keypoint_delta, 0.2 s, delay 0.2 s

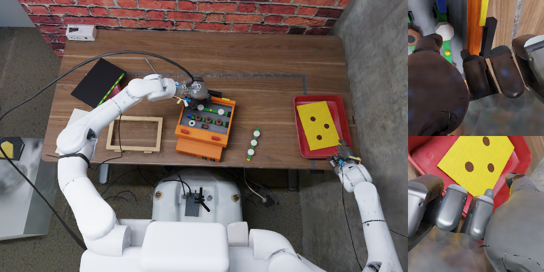R 585 1164 359, -1 35 93, -19 -92 35, 26, tips -19 -138 247, -16 -171 247, -3 -137 150, 18 -140 143, 34 -152 127. L -6 1169 549, -1 100 9, 80 -4 60, 33, tips -47 145 238, -45 185 237, -19 146 142, 0 150 132, 19 159 122. Camera 1306, 1 95 32, 100 -1 0

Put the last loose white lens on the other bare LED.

R500500500501504499499496502t500500500i500501500 L487503474514500494492500513t500501500i500500500
